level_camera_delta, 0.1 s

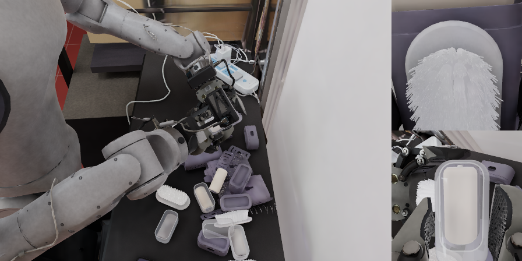R 56 512 461, 65 31 69, 50 51 -70, 41. L 76 579 515, 38 25 -89, -84 50 -22, 84. Camera 753, 0 76 65, 100 0 0

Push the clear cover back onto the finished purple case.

R502508509500500500459 L500500500500500500460
